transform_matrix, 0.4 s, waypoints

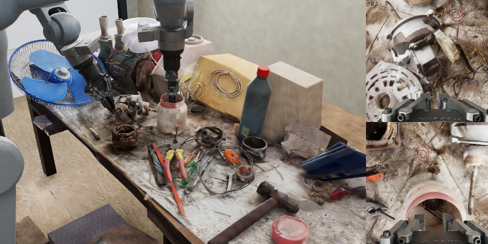R 525 -75 73, 0 0 -100, 60 80 0, 24. L 426 111 19, 32 -25 -91, -91 -33 -23, 11. Camera -109 -893 627, 55 66 -51, 77 -64 0
right matrix: -0.799 0.602 -0.001 0.525 0.602 0.799 0.002 -0.075 0.002 0.001 -1.000 0.073; gripper: 0.024
left matrix: 0.244 -0.914 0.324 0.426 -0.909 -0.332 -0.253 0.111 0.339 -0.233 -0.912 0.019; gripper: 0.011

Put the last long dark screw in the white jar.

right matrix: -0.799 0.601 -0.001 0.525 0.601 0.799 0.002 -0.075 0.001 0.001 -1.000 0.073
left matrix: 0.242 -0.914 0.325 0.429 -0.908 -0.332 -0.255 0.108 0.341 -0.233 -0.910 0.011; gripper: 0.010
